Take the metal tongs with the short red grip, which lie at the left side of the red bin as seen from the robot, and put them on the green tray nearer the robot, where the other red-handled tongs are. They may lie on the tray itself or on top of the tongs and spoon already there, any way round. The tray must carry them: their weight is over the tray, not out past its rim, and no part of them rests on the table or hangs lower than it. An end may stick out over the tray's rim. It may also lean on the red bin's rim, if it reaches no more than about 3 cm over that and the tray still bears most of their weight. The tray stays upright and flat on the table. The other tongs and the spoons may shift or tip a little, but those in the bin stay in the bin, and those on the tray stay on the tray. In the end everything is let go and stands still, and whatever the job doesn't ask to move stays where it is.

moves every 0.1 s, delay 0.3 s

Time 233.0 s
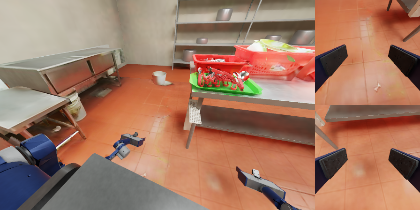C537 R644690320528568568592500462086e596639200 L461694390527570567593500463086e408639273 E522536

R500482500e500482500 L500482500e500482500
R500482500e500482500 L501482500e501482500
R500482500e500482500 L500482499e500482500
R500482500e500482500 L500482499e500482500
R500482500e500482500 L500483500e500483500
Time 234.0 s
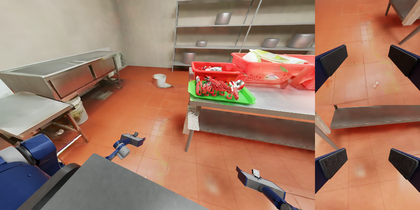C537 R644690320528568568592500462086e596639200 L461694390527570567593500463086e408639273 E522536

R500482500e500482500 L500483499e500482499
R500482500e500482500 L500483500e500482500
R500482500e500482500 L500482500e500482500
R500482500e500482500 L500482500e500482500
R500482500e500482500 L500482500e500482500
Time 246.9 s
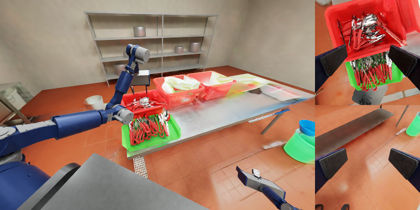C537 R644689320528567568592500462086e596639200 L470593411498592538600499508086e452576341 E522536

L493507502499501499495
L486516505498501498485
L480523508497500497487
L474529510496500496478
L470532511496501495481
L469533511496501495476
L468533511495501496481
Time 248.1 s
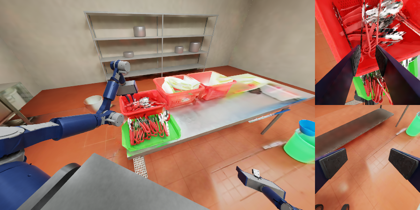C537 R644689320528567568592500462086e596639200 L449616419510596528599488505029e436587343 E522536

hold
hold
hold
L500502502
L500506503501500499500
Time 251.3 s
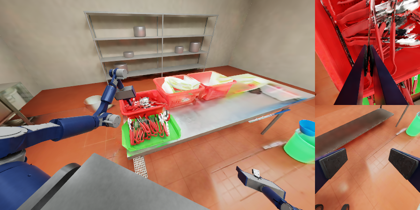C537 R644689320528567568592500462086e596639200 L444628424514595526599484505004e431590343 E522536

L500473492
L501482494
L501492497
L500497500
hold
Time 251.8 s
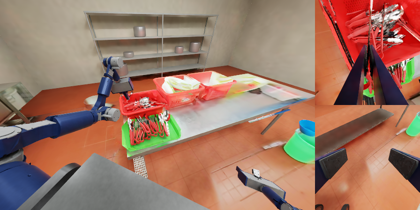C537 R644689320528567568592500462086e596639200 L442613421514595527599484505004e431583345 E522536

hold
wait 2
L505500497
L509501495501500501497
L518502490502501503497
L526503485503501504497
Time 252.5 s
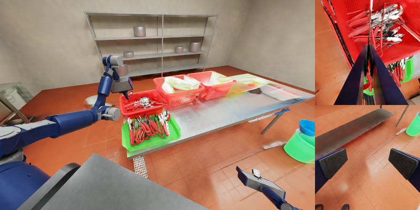C537 R644689320528567568592500462086e596639200 L442611420514595527599484505004e432583345 E522536

L536505479504501505497
L544506474505501507497
L549508471505501508497
L554509468505501508497
L556508467506502508497
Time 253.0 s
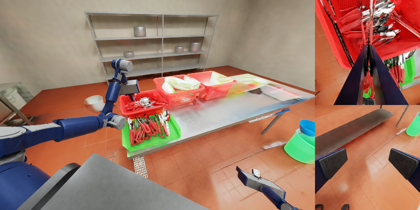C537 R644689320528567568592500462086e596639200 L456612413507594532600491504004e441590340 E522536

L554507468506501508497
L555507467506501508497
L555507468506502508497
L554508469505501508497
L555507469506501508497
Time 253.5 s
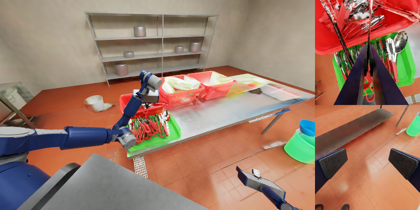C537 R644689320528567568592500462086e596639200 L482616398495591542600505503004e458598328 E522536

L548511472505501507497
L541515476504501506497
L532523481503501505497
L525528485503501504497
L515533490
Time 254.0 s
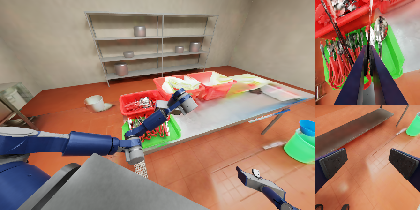C537 R644689320528567568592500462086e596639200 L513622380481584551598520502004e474597314 E522536

L507536495
L502530499
L499526499
L499518499
L500511500
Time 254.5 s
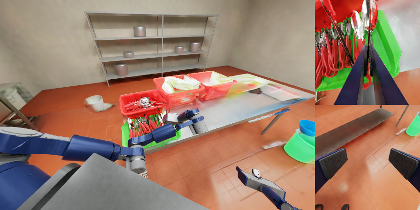C537 R644689320528567568592500462086e596639200 L522638375478581554597525502004e478600307 E522536

L500505500
hold
hold
hold
hold
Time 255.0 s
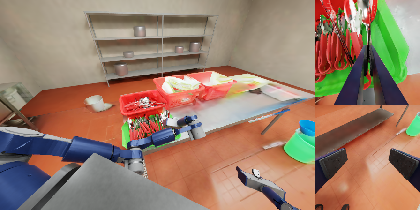C537 R644689320528567568592500462086e596639200 L522645375478581554597525502004e477603306 E522536

L499501500
L499503500
L499504500500501500497
L499504500
L498504500
L498504500
L498503500
L499504500
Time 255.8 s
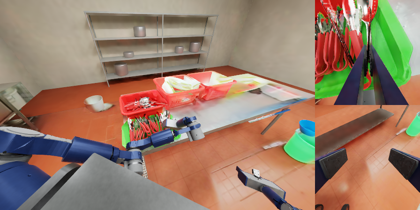C537 R644689320528567568592500462086e596639200 L521647375478581554597525502004e476604305 E522536

L500504500
L500504500
L500504500
L500504500
L500504500
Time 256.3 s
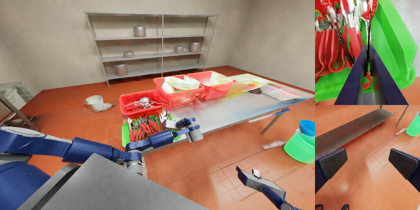C537 R644689320528567568592500462086e596639200 L521649375478581554597525501003e475605305 E522536

L500504500
L499503500
L499504500
L500500500
L500500500
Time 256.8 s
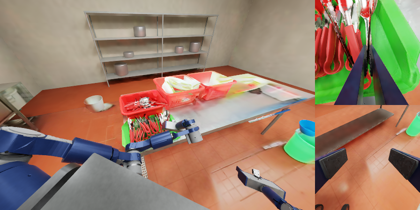C537 R644689320528567568592500462086e596639200 L521651375478581555597525501003e475606305 E522536

hold
hold
L501500500500500500514
L502501500500500500510
hold
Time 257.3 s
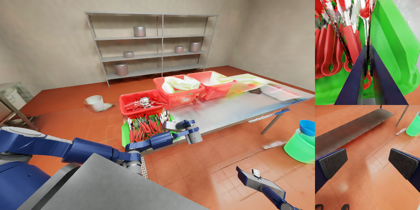C537 R644689320528567568592500462086e596639200 L522652375479581555597525501003e474606305 E522536

hold
L501495499
L501490498
L500480497500499499500
L500473496
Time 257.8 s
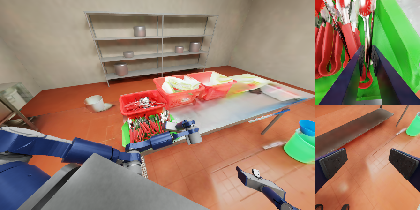C537 R644689320528567568592500462086e596639200 L521652375478581555597525501014e475606305 E522536

L497461497497495494521
L494451499495491489521
L493443501495489486532
L491442501494488485526
L494455501495491488517
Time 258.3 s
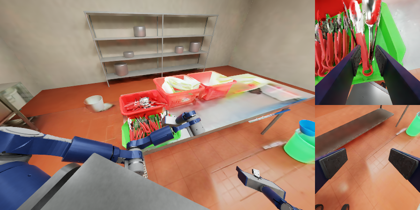C537 R644689320528567568592500462086e596639200 L521641373480583552598521505028e476603305 E522536

L497471501498494492510
L499486501499497496500
L500496501
hold
hold
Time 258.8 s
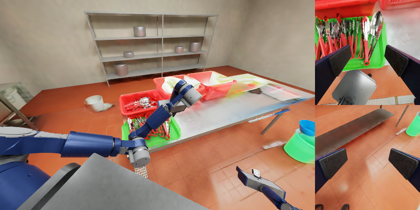C537 R644689320528567568592500462086e596639200 L517615374491590542598500522069e480592310 E522536

hold
hold
hold
hold
hold
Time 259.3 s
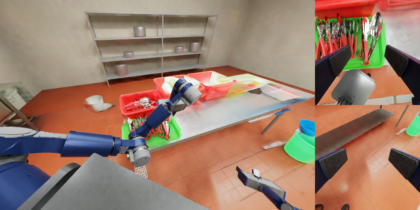C537 R644689320528567568592500462086e596639200 L517615374491590542598499522069e481591310 E522536

hold
hold
hold
hold
hold
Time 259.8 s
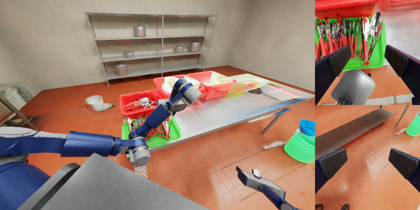C537 R644689320528567568592500462086e596639200 L517615374491590542598499522069e481591310 E522536

hold
hold
hold
hold
hold
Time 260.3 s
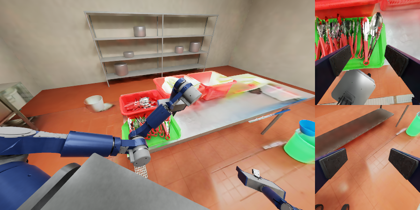C537 R644689320528567568592500462086e596639200 L517615374491590542598499522069e481591310 E522536

done
